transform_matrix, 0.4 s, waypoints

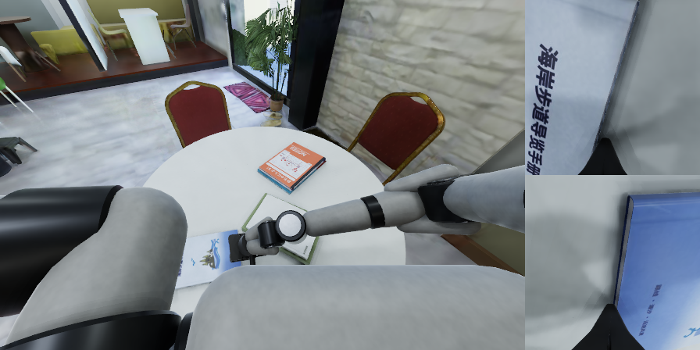R 291 129 15, 19 32 -93, -25 93 27, 0. L 259 354 12, 6 -34 -94, -42 85 -33, 0. Base. Camera 64 60 590, 69 0 -72, 0 -100 0
right matrix: -0.950 -0.246 0.193 0.291 -0.177 0.932 0.315 0.129 -0.257 0.265 -0.929 0.015; gripper: 0.000
left matrix: -0.906 -0.420 0.060 0.259 -0.414 0.846 -0.335 0.354 0.090 -0.329 -0.940 0.012; gripper: 0.000
base: 0.000 0.000 0.000

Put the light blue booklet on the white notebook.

right matrix: -0.949 -0.251 0.188 0.288 -0.179 0.926 0.332 0.140 -0.258 0.282 -0.924 0.018
left matrix: -0.906 -0.420 0.059 0.261 -0.414 0.846 -0.336 0.345 0.091 -0.329 -0.940 0.012
